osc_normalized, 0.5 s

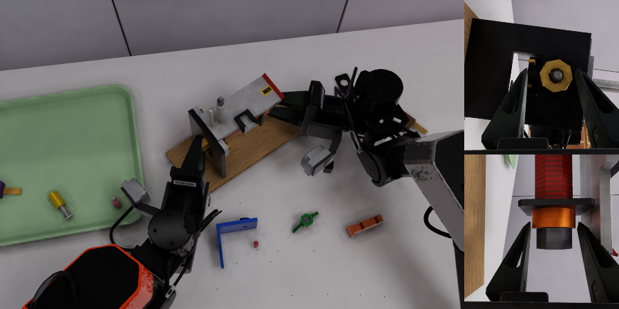R 466 -69 100, 29 96 0, 1 0 100, 41. L 397 49 98, 95 -30 -10, 12 5 99, 41. Camera 71 47 912, 36 -5 -93, -14 -99 0

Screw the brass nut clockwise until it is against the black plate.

[-0.018, -0.061, 0.006, 0.004, -0.004, 0.004, 0.29, -0.037, 0.021, 0.017, -0.003, 0.000, 0.004, 0.08]
